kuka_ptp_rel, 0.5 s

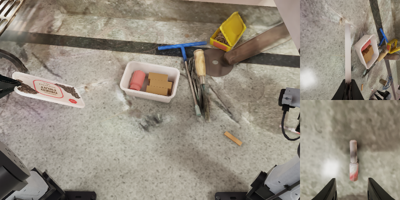R joints -41 93 56 -55 -8 -108, 211 -402 58, 7 12 -99, 92 -40 2, 35. L joints 46 75 73 -85 42 -5, 225 321 237, 50 -44 -75, 57 -47 67, 5. Camera -120 -10 730, 52 3 -85, 1 -100 -3

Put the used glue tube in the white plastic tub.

R: PTP_REL {A1 -0.07, A2 1.29, A3 -0.87, A4 2.11, A5 0.15, A6 -0.58}
R: GRIP(34.2)
L: GRIP(0.0)
